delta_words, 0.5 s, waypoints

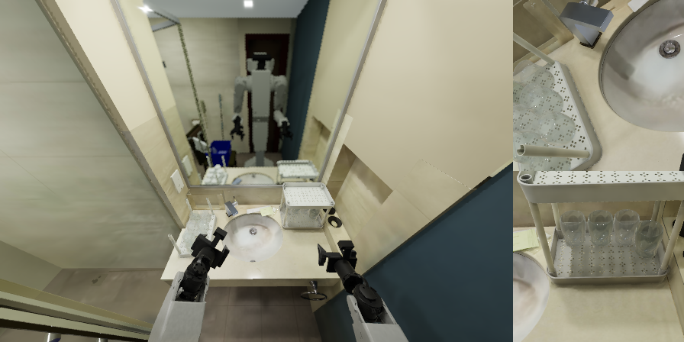R 311 635 285, 0 39 92, 100 3 -1, 89. L -181 615 297, 1 61 80, 85 41 -32, 89. Base. Camera 983, 0 61 79, 100 0 0

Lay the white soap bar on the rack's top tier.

R right 0 close 1 L right 0 B523493501
